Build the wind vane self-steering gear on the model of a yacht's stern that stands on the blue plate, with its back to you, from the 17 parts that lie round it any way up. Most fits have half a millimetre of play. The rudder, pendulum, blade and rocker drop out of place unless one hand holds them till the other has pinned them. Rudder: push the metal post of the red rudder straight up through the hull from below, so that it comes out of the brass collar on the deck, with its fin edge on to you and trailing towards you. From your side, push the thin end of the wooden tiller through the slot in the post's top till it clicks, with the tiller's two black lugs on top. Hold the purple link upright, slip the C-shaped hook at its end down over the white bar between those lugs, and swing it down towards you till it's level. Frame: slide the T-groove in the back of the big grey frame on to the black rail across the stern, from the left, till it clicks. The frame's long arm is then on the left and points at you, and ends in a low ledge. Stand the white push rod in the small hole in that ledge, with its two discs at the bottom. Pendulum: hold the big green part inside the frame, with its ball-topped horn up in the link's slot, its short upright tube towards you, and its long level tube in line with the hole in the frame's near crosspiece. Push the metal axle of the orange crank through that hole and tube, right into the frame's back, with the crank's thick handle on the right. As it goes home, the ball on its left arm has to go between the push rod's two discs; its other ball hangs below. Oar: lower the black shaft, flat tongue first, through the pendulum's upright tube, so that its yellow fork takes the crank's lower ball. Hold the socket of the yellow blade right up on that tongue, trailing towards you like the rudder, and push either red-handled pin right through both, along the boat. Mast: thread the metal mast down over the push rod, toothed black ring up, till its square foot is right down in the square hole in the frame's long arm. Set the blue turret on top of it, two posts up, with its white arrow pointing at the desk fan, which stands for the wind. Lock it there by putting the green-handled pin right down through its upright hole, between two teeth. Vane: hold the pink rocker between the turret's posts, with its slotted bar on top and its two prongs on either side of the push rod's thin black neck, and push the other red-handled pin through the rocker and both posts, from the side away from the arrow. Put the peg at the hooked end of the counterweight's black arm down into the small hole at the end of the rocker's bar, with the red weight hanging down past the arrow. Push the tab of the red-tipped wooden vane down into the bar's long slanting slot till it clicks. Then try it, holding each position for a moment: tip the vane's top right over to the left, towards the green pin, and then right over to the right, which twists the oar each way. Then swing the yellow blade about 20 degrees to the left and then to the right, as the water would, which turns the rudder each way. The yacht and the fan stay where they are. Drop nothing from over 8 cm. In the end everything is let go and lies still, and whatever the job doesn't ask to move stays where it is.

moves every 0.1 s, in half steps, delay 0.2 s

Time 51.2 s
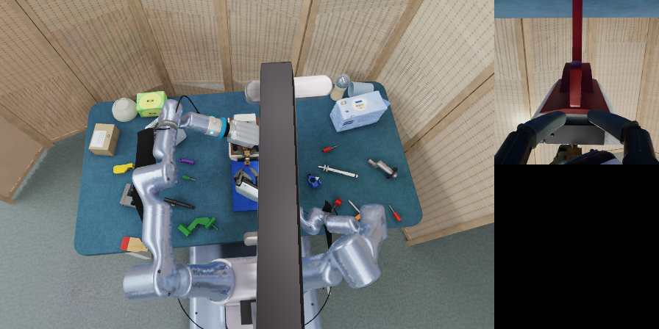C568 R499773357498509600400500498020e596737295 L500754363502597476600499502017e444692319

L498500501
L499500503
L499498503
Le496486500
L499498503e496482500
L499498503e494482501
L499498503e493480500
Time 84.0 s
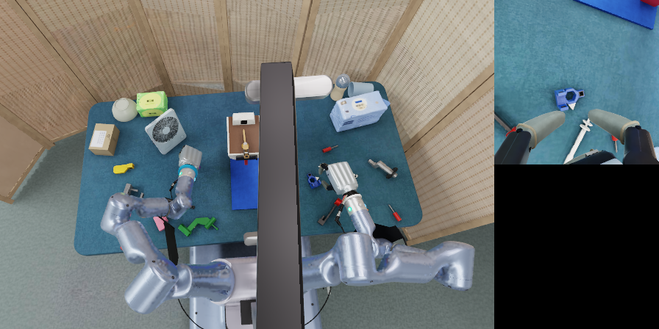C568 R566768345464590524477467592022e627701262 L442804371477597500521505598009e411713302

R430502489498474497500 L530486477492498479496
R432504488497474495500 L529486478493498476496
R426506486496470493500 L531488474492496475496
R439504488497474495500 L524492481493498481496
R441504487498474492500 L525492480494498478496
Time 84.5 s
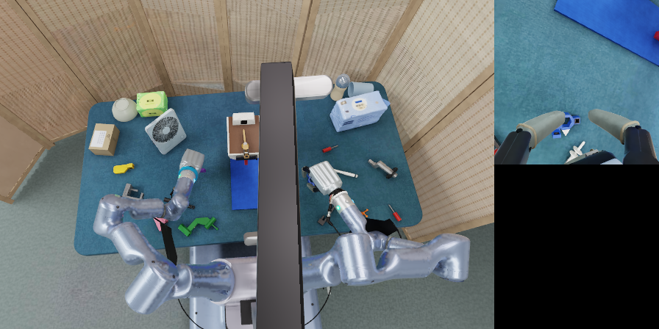C568 R552770343466593515457471586022e626702268 L449802364496600492519509598009e407711300

R432506485498470492500 L528490476492496475496
R439504488497476495500 L522492482493498481496
R443504490497476495500 L523492484493498481496
R429504487496470493500 L529492478492496475496
R443502490499474494500e487506541 L524492481495498480496
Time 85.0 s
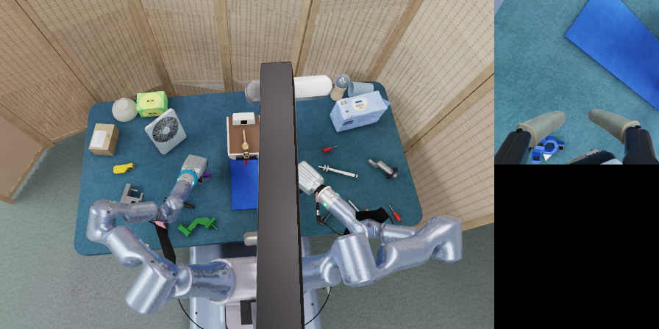C568 R537772340470595505437476574022e625702279 L456802358516597484518513597009e402710296

R442502489497476495505e483508541 L520492483495498480496
R434506488496474493505 L525492480493498476496
R436502487495476496500 L522494482493498481496
R437506489497476495500 L522492482493498481496
R431510486499474494500 L526492482494498478496
